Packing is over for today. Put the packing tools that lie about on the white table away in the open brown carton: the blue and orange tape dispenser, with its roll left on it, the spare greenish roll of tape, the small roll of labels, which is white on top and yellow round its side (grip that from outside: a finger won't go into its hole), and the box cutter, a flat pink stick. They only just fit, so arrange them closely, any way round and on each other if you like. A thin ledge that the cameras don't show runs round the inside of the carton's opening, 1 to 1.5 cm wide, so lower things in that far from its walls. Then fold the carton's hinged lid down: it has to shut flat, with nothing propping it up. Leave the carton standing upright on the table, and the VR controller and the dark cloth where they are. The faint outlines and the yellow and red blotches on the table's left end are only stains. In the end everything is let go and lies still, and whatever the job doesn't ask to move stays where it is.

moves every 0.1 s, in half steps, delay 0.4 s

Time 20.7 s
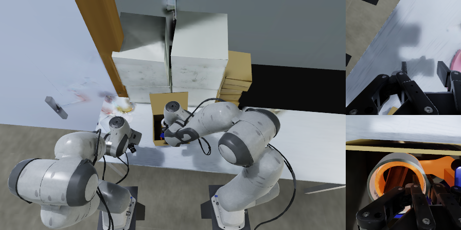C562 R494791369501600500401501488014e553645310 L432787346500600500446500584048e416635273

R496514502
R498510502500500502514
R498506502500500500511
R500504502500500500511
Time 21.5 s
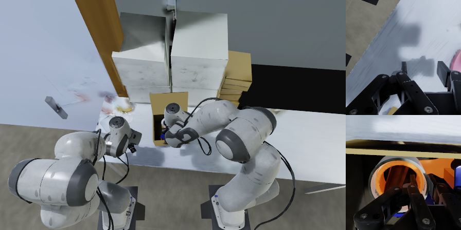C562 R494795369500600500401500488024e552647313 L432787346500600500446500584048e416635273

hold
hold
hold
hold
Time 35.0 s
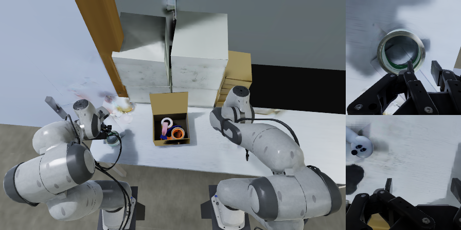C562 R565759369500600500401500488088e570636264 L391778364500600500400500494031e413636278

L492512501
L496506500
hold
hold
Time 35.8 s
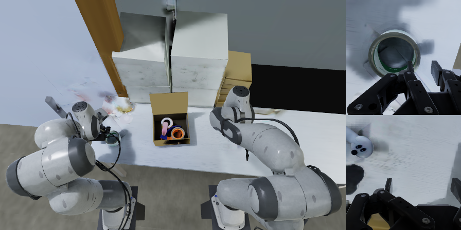C562 R565759369500600500401500488088e570636264 L389782364500600500400500494031e412636284

L500554500
L500536504
L500522504
L498526500
L500524502
L500506504500498500469
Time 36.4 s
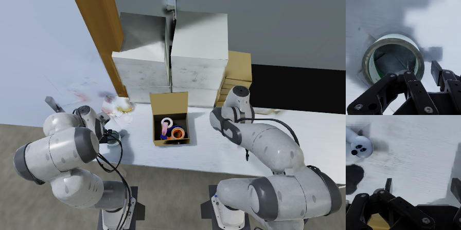C562 R565759369500600500401500488088e570636264 L389791363500600500400500494031e412638293

L500502502500498498469
L498502500500500500473
L498502500500500500483
L498502500500500500489
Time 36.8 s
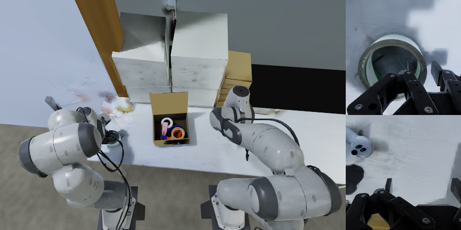C562 R565759369500600500401500488088e570636264 L389795363500600500400500494031e413639298

L498502500500500500489
L500478500500500500489
L500456500
L516420500
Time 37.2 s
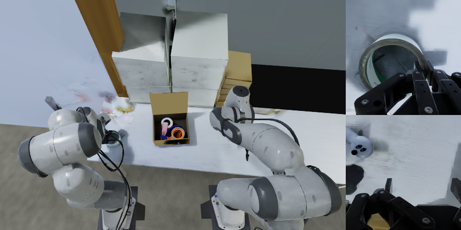C562 R565759369500600500401500488088e570636264 L389795363500600500400500494011e413639297

L530406497
L552418498
L562438499
L569462502
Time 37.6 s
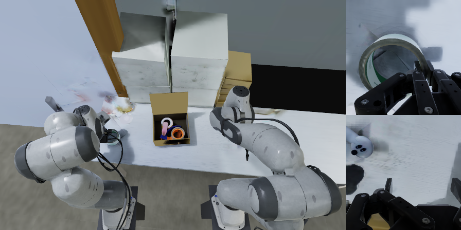C562 R565759369500600500401500488088e570636264 L389789364500600500400500494011e413638291

L565468503
L561470501
L564474501
L569478502
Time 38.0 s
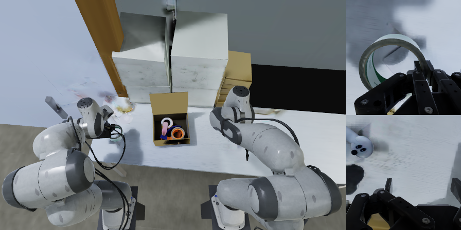C562 R565759369500600500401500488088e570636264 L400774364501600500400501494011e413636273

L569480502
L567482503
L567484503
L569488502
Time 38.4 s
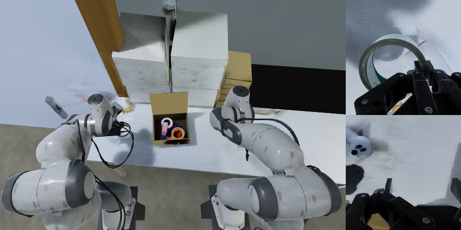C562 R565759369500600500401500488088e570636264 L413768365500600500400500494011e415636268

L569490504
L569490506
L569492506
L569494504
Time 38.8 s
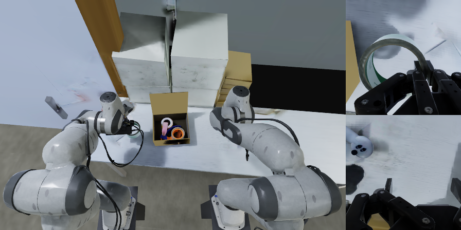C562 R565759369500600500401500488088e570636264 L428765366500600500400500494011e416636267

L569494504
L567496505
L569496504
L569498504
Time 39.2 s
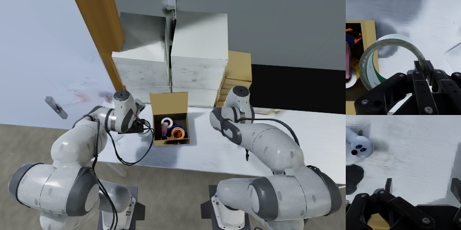C562 R565759369500600500401500488088e570636264 L442764367500600500400500494011e418635269

L569496506
L569498506
L569498504
L569500504
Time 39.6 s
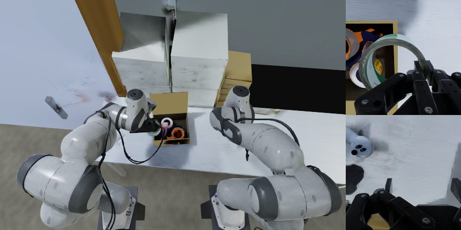C562 R565759369500600500401500488088e570636264 L457763368500600500400500494011e421635273

L565500505
L555500506
L547500505
L535498504
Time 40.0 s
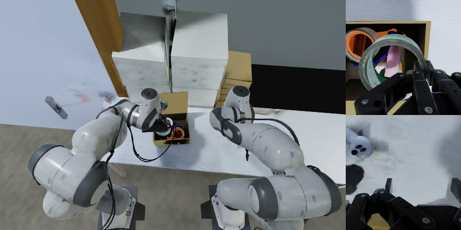C562 R565759369500600500401500488088e570636264 L471763369501600500400501494011e424636278

L527498503
L520500502
L518502502
L516504502
